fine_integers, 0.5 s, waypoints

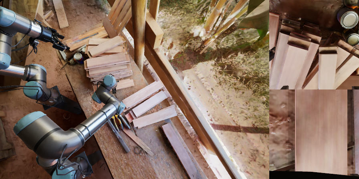R 514 121 20, 6 23 -97, 29 93 24, 81. L 375 367 402, 46 1 -89, 0 100 0, 88. Camera 481 -303 1100, 15 27 -95, 87 -50 0
51401,12063,2019,4663,30555,3735,8129,37519,36672,40228,-43,26591,70,8758

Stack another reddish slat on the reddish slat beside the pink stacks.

51566,9043,10691,4526,30596,3627,8133,37521,36675,40232,-45,26590,71,8760
